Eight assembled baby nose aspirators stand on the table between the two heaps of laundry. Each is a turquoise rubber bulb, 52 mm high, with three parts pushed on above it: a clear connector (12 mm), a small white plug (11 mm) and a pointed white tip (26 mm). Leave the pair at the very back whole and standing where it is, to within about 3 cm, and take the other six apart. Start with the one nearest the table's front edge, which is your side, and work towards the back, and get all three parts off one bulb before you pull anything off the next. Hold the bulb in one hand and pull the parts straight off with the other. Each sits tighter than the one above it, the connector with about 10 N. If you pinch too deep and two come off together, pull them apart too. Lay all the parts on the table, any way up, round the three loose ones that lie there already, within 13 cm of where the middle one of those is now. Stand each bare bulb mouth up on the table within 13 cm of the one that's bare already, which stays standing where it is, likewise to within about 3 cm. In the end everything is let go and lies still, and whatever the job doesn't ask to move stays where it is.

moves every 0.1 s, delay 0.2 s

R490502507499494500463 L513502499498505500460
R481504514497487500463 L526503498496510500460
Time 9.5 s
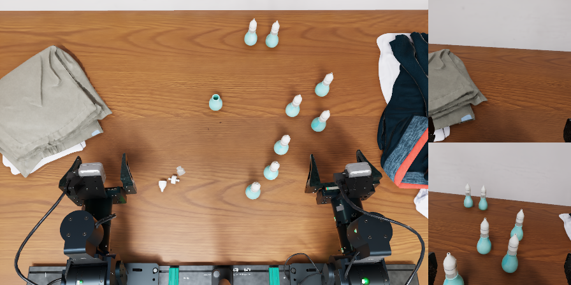C570 R563679309493512599600494508096 L439683309493515599600500507095

R474509519494483500483 L538501497495514500464
R469512518492480500500 L540496498495514500483
R471506515494481500500 L534493498495511500492
R471498515496481499500 L533490499496510500500
R470489518499480499500 L535487499497510500500
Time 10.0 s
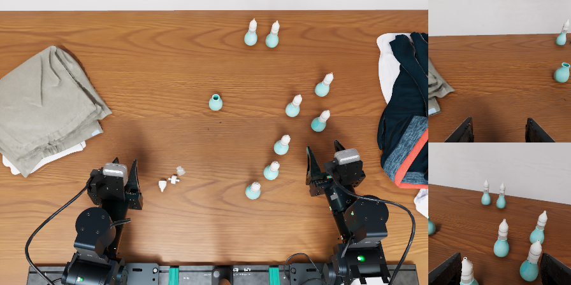C570 R555684315476519595597497525059 L455688308514526595599501485040

R472484519501481500500 L533486500497510500500
R471488519501480499500 L534487499497510500500
R471490519501480499500 L537486498497511500500
R472489518501481499500 L536487497497511500500
R472491518502480499500 L537487496497511500500
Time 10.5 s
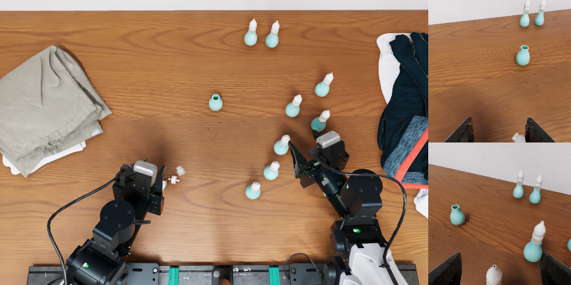C570 R546686322456526586589499545059 L471689306532535588594502465039

R471492519503480499500 L539487495497512500500
R472493518502481499500 L538487495497512499500
R472496517502480499500 L539489494497512500500
R470497518503479499500 L542490491497514500500
R471498516503479499500 L541490490497514500500
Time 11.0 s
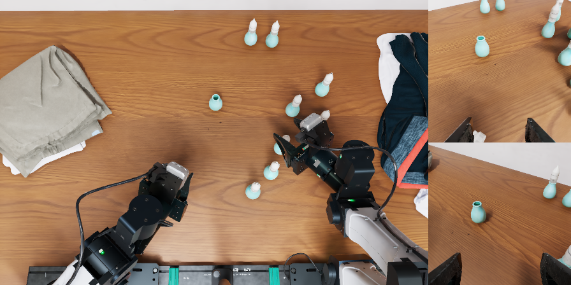C570 R538689328440531574578502562059 L486690303545544578586502449039

R470499516503479499500 L541492488497514500500
R470500516503478499500 L544493486497516500500
R472503514502479498500 L542494486497515500500
R474503513502480498500 L539498487497515500500
R475500512504481499500 L535499489498514499500
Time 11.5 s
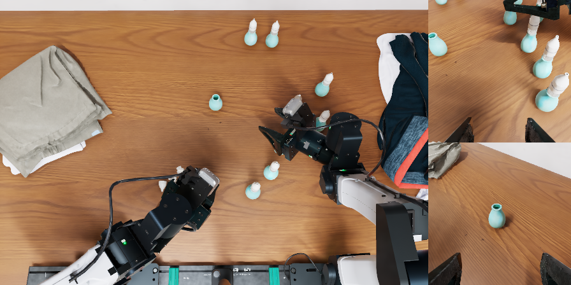C570 R529694335426535557562504578059 L501692297556552564574503433039

R477499512504483499500 L532499490498513499500
R479499509504485500500 L528500491499512500500
R483496507504488500500 L524494493500509499500
R485496507504489500500 L520495496501508499500
R486496506504490500500 L518495499501507498500
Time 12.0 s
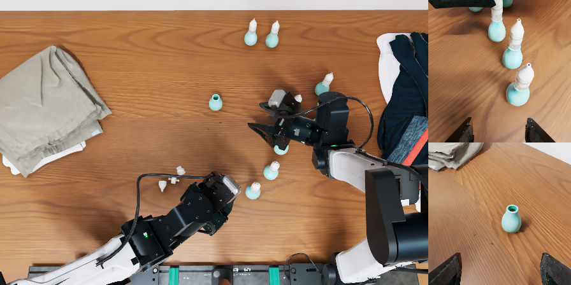C570 R523697339418538544549504587059 L510698293562558553565501424039

R487496507504491501500 L516496500501507499500
R488496506503492501500 L514496500501506499500
R488496506502492501500 L514495501501506498500
R488496506502492501500 L515495502502506498500
R488496505503493501500 L514496502501505499500
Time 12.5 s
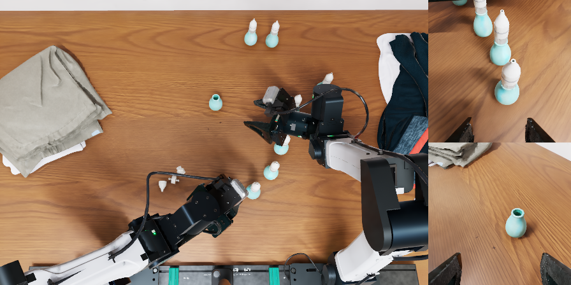C570 R521698341416538538543504590059 L513701292564559548560500420039

R490495504503494501500 L511494503502504499500
R491495503503495501500 L510490503502503498500
R493494503503496501500 L509488504502502497500
R493495503502496501500 L509489504502502497500
R493495503502496502500 L508489504502502497500
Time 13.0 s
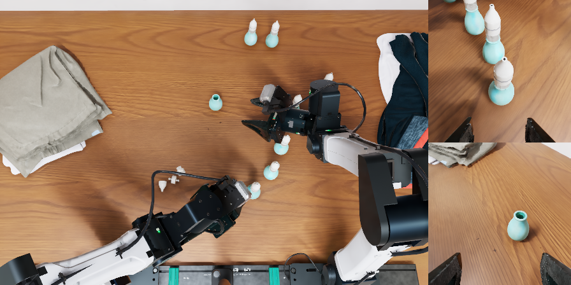C570 R520698341415539536540503592059 L514703291565561546557501418039

R493494503502496502500 L506491504502501498500
R494496502502497501500 L503495503
R496497501 L502498502
R498498501
hold
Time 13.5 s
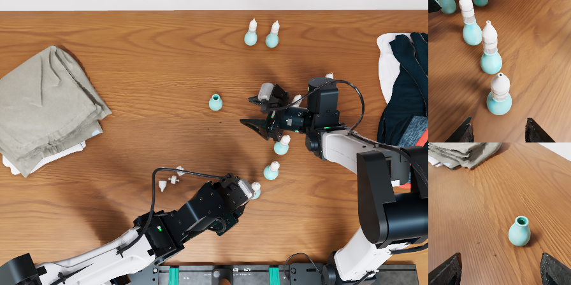C570 R518697342413537534537502593059 L516700292567558546556501417039

hold
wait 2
L507501505
L514503510
L512504508
L510506506
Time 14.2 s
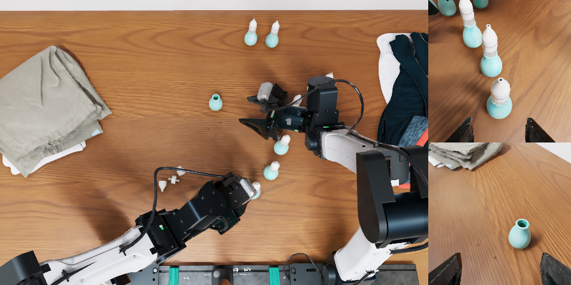C570 R518697342413537533536502593059 L519700294567558546556501417039

L510507506
L511507507
L508507505
L506506504
L506505504
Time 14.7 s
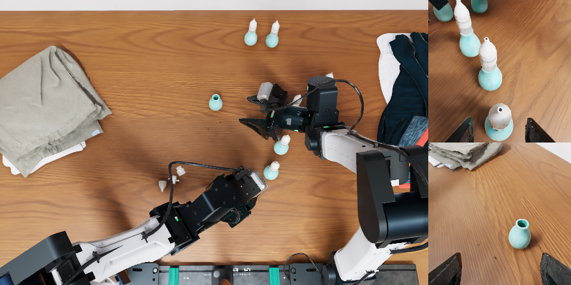C570 R518697342413537533536502593059 L524702297567558546556501417039

L505506504
L505506504
L505506503
L503504501
L501503500
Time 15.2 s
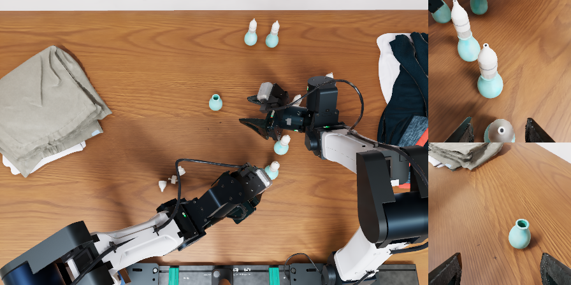C570 R518697342413537533536502593059 L526704299567558546556501417039

hold
L500502499
L500502499
L500502499
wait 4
L500501499500500500470
L500500499500500500471
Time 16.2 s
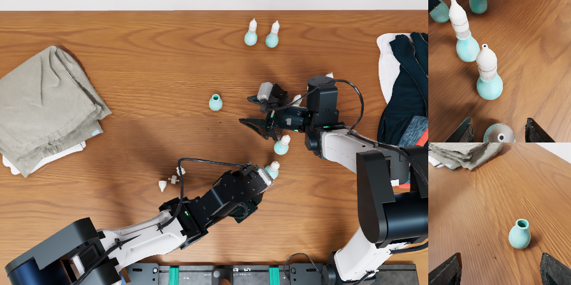C570 R518697342413537533536502593059 L527704299567558546556501417039

L500500499500500500487
L500500499500500500492
L500500499500500500492
L500500499500500500492
hold
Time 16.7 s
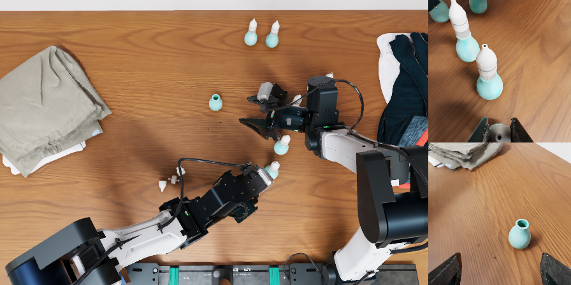C570 R518697342413537533536502593059 L527704299567558546556501417018

hold
L499490500500501500490
L499479500500502500490
L494471504500506499490
L491464512502508496490
L484466520503511496490
L479472521502515497490
L480477518502517497490
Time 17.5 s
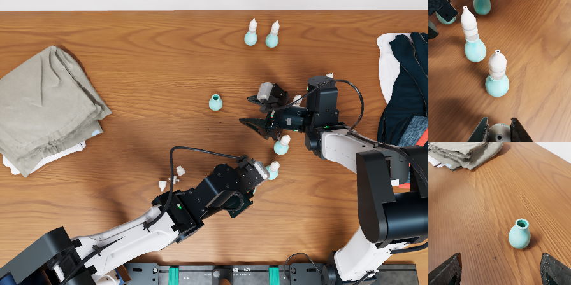C570 R518697342413537533537502593059 L522698303567560543554500416018

R495500498 L481479516503519496490
R490500496 L481479516503520496490
R487500495 L480480518503520496490
R484500491 L480483519504521496490
R481501488 L479487519504522496490
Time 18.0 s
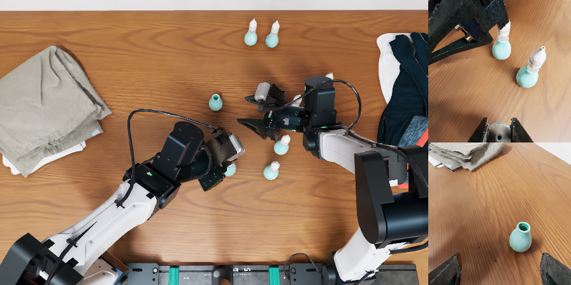C570 R515696342413537533535500594059 L509693314572561533543498410018

R480501485496502501500 L479489519504521496490
R481505484496502500500 L479487521505521495490
R482507485496503500500 L478487523506521494490
R483509486497503500500 L479487525507520494490
R481516488497503500500 L479488527508520494490
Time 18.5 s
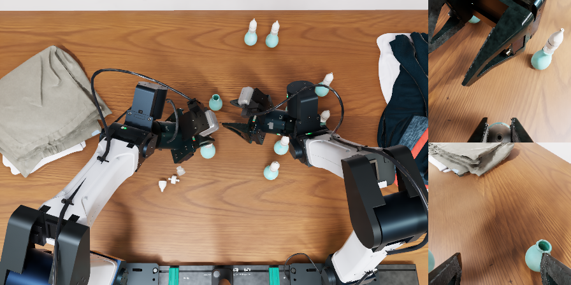C570 R506697339413536532534499594059 L497692324576563516526494404018

R481523490496503500500 L481488527509519494490
R486528491494503499500 L487489523510516494490
R488527494493503498500 L495491520509514494490
R487521498494503499500 L501492516507512494490
R490514499496502499500 L503494513505509495490
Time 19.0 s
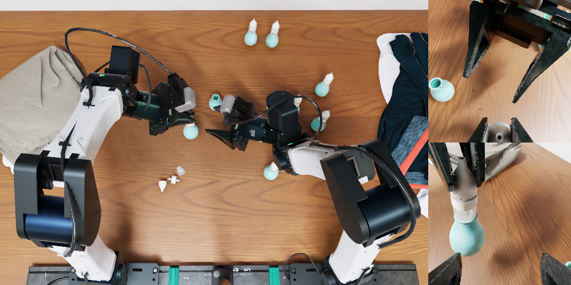C570 R497701336412536533535499594059 L488690335579561503507496400018

R489507503498502500500 L506495506503505495490
R489500507 L509495502502503495490
R488499507 L511496499500502496490
R490500506 L511496499499502496490
R493500505 L512496498498502496490
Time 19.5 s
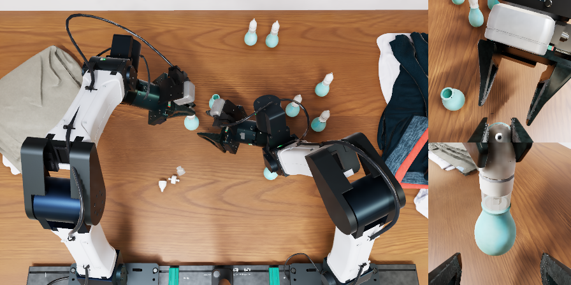C570 R492705336413537532535501594059 L489689338580560501501501400018

R494500505 L510496498498501496490
R493501504 L508497498498501496490
R492502504 L507497498498501496490
R494502502 L507497498498501496490
R497502502 L507497498498501496490
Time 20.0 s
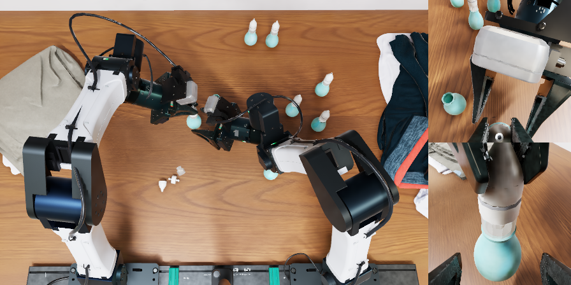C570 R488704338413537533535500594059 L490689338580560501499502400018

L507497498498501496490
L506498498498500497490
L503498499
hold
hold
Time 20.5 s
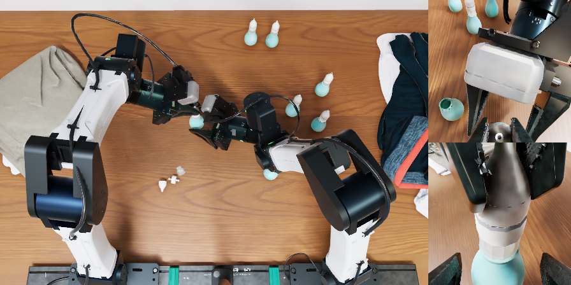C570 R488705339413537533536501593059 L492688338582557499499501400018

hold
hold
hold
R501498498
R503497496
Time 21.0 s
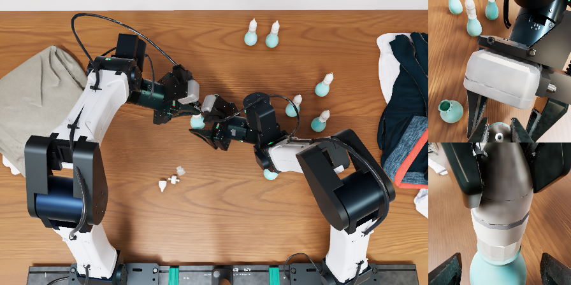C570 R488705339413537533536502593059 L492688338582557499499500400018

R503497496
R503497496
R503497496
R503497496
R503498496
R502497497
R501495499
R501495500
R501497500
hold
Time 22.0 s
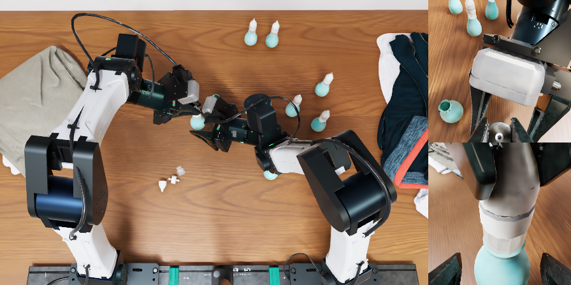C570 R488704338413537533536502593059 L492688338582557499499500400018

hold
hold
R500501500500500500460
R500501499499500500460
R500501499500500500478
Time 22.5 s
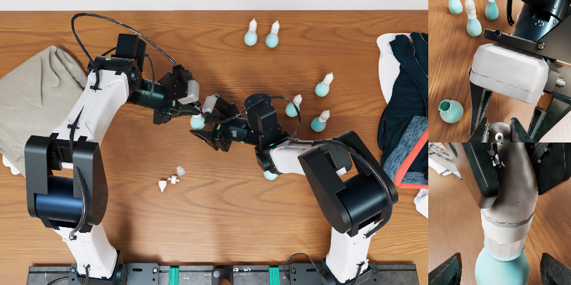C570 R488704338413537533536501593039 L492688338582557499499500400018

R500501500500500500489
R500501500500500500491
R500501500500500500491
R500501500499500500491
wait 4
L500496500
L499492500
L499486501
L499480502
L498475504
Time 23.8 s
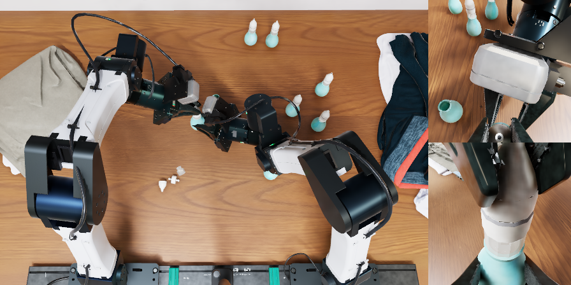C570 R488704337413537532536502593027 L492688337582557499499499400018

R501501502 L497471505503501499490
R501501503 L491475503504501499490
R501500502 L485481502506501499490
L479496495507500500490
L477506488507501501490
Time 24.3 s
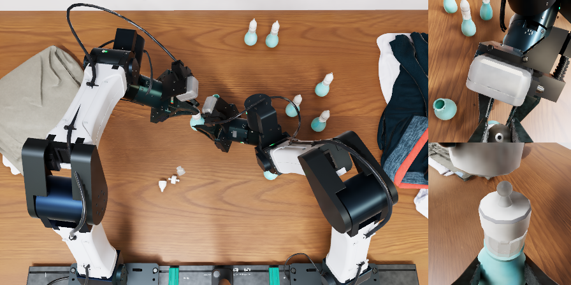C570 R488704337413537533536502593027 L490684336581559496499494400018

L481509484505501501490
L483516484505501501490
L483520483505501502490
L482523480504501502490
L481525480505501503490
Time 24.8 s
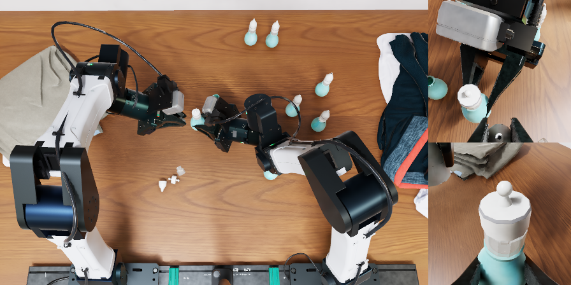C570 R488705337413537533536502593027 L483691329580560497500495400018

L482527480505501503490
L483526480504502503490
L484527481504502503490
L484529483504501503490
L486529484504501503490
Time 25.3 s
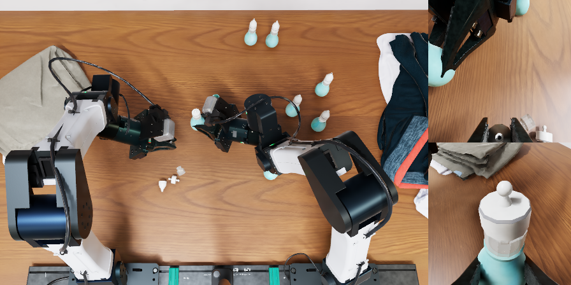C570 R488705337413537533536502593027 L476704320578563497499496400018

L490518489503501502490
L492517492502501502490
L493517495502501502490
L493519495
L494519494
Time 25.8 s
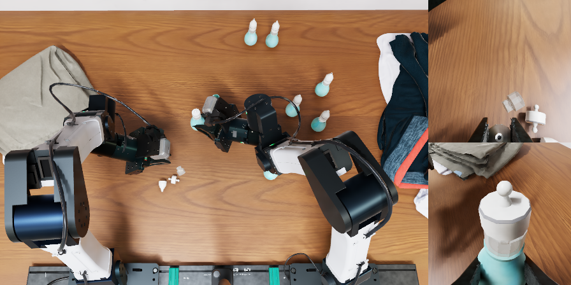C570 R488705337413537533536502593027 L473713315576565499499500400018

L495518494
L496512496
L497510498
L497511499
L497513499
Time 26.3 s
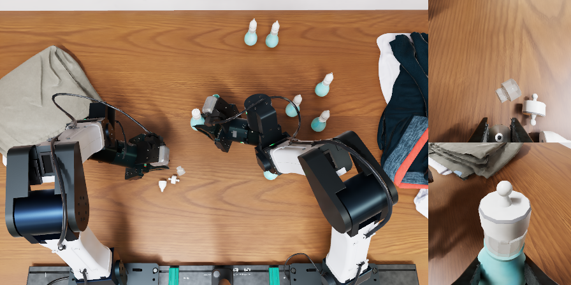C570 R488705337413537533536502593027 L472718313575566499498500400018

L498513498499500500490
L498512498
L498509498
L498507498
L498505499
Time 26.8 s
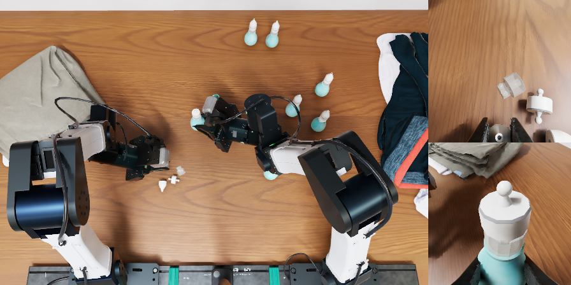C570 R488705337413537533536502593027 L471721313575567499498501400018

L498505499
L498504499
L498504499
L499503499
L499502500
hold
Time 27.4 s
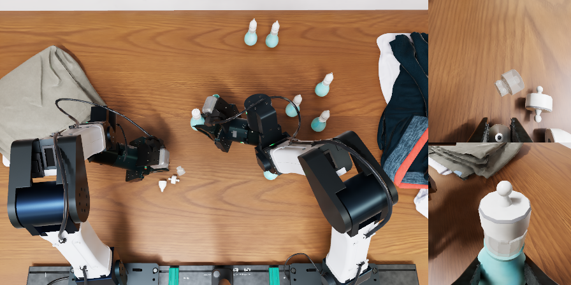C570 R488705337413537533536502593027 L471723313575567498498500400018

hold
hold
hold
L500499501500500500522
L500499500500500500522
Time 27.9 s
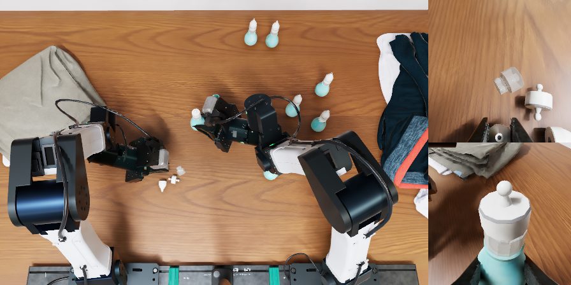C570 R488705337413537533536502593027 L471723313575566498498499400018

L500500501500500500515
L500500501
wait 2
L498489501
L495478501
L493461511502500498500
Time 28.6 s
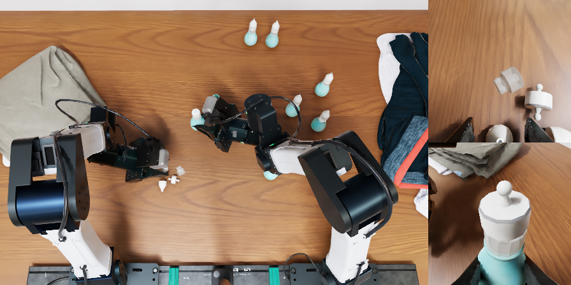C570 R488705337413537533536502593027 L471723312575566498498498400038

L492446526507500497500
L498441541509500495500
L505442546509500494500
L516447549507500493500
L523454548504500492500
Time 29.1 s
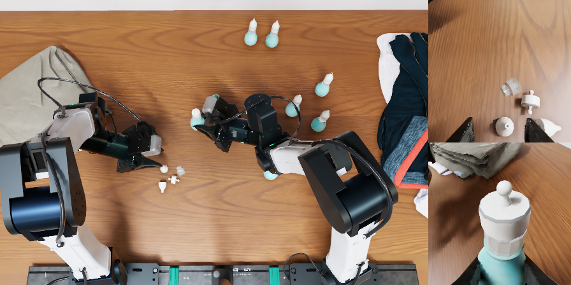C570 R488704337413537533536502593027 L468707319577564497499496400038

L533466539500500492500
L536474530498499493500
L535478523497499494500
L533483516497498495500
L530488510497498495500
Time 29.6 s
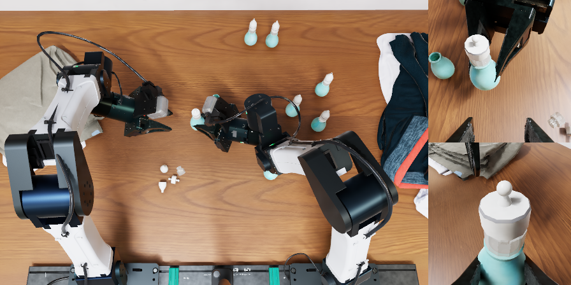C570 R488704337413537533536502593027 L478694335581559498497501400038

L527491504496498496500
L524491502496499496500
L520492501497499497500
L515493500498499497500
L514493499498499497500
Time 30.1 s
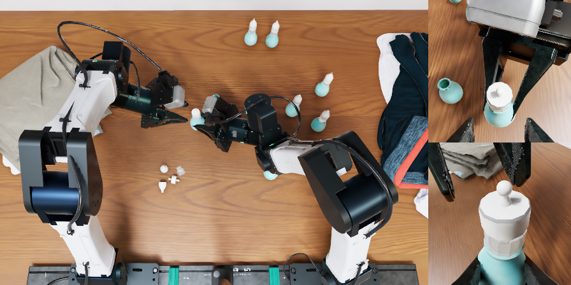C570 R488704337413537533536502593026 L486693338583556499498501400038

L514494497497500498500
L516494496497500498500
L516494496
L515495496
L512495494
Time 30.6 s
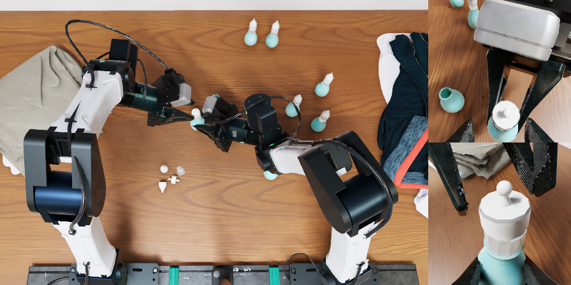C570 R488704337413537533536502593026 L489692339583555500499501400038

L509495494
L507494494
L507494495
L507494495
L507494495
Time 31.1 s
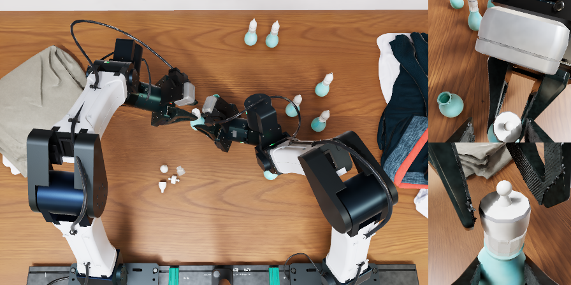C570 R488704337413537533536502593026 L490693339583555499500499400038

L506494495
L504493497
L502493499
L500494500
L500496500
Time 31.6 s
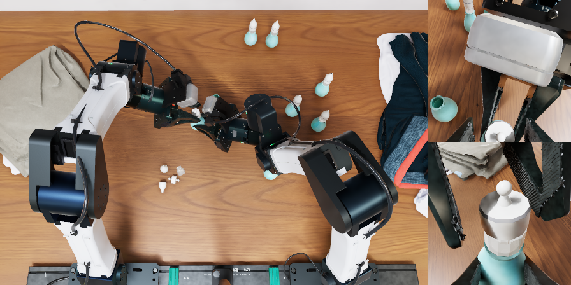C570 R488704337413537533536502593026 L492692338584554498500497400038

hold
hold
hold
hold
L500500501501500500471
L500500501501500500471
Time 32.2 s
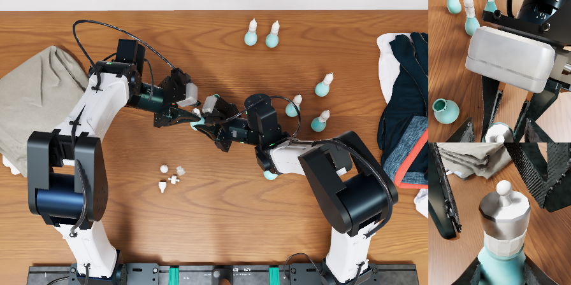C570 R488704337413537533536502593026 L492691338584554499499498400038

L500500501500500500487
L500500500500500500492
L499495501500500500492
L498489501500500500492
L497483502
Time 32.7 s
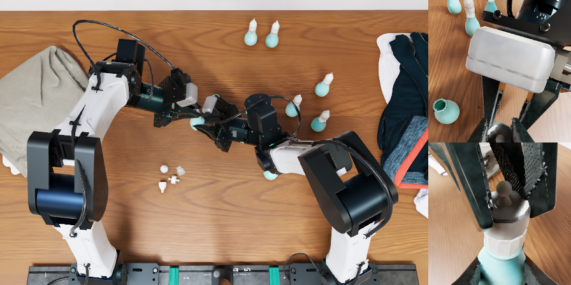C570 R488704337413537533536502593026 L492691338584554499499498400019

L497477504
R501503503 L496473505503500499490
R501505503 L496470506504501499490
R502508502499503498490 L496468505505501498490
R504510502499503497490 L495467506505501496490
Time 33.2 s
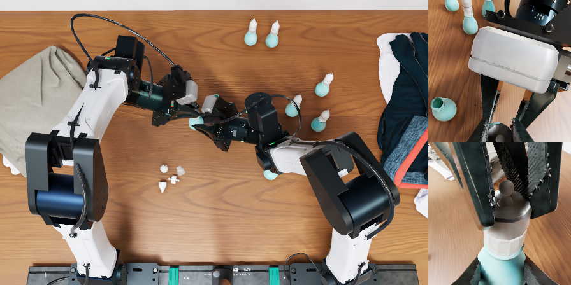C570 R487702337411535530533502594026 L491688337582557496499494400019

R503510500498502498490 L488476504505500500490
R501508497 L480487503505500504490
R500507496 L472501495505500510490
R500507496 L467512489506500514490
R500506496 L470516487505500515490
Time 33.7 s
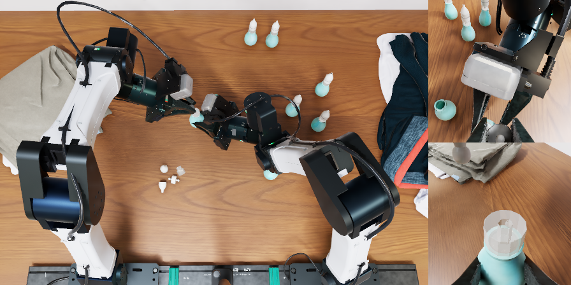C570 R488703338414537535537500593026 L488681335582557496499495400019

R500504496 L469525482502501517490
R500502496 L468531480501501518490
R500501496 L467533479501501519490
R500501496 L466533479501500520490
R500500497 L466534479502500520490
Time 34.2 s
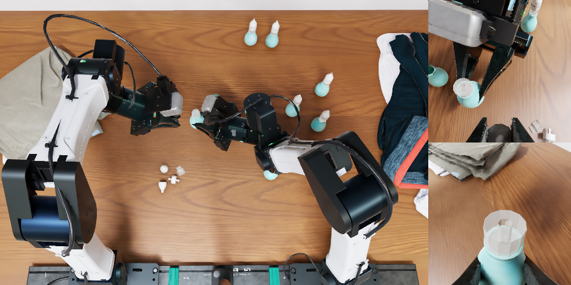C570 R488704338414537534537501593026 L478687327570571497499498400019

R499500498 L467534479501500520490
L466535478500500520490
L466536478500500521490
L467535479500500520490
L467536479499500521490
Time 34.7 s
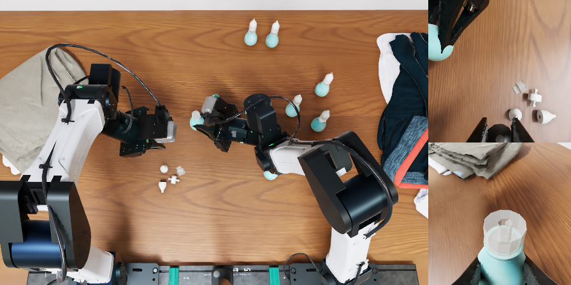C570 R488704337413537533536502593026 L469699318554584499499500400019

L467537479499500521490
L468537479499500520490
L476525485498500515490
L479522488498500514490
L482522492500500513490
